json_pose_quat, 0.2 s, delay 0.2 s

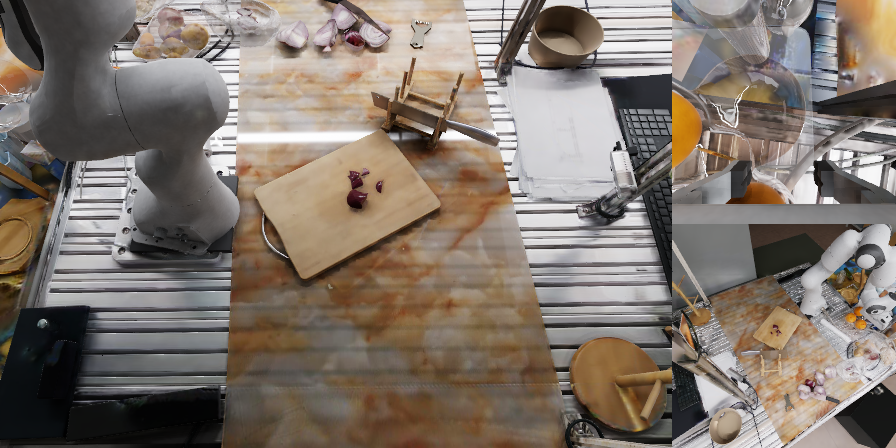R 344 299 55, 0 0 -100, 99 14 0, 52. Camera -375 -280 827, 40 1 -92, 0 -100 -1
{"arm": {"position": [0.344, 0.299, 0.055], "rotation": [0.001, 0.654, 0.756, -0.002], "gripper": 0.052}}

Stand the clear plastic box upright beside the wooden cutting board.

{"arm": {"position": [0.343, 0.299, 0.095], "rotation": [-0.008, 0.655, 0.756, -0.009], "gripper": 0.012}}
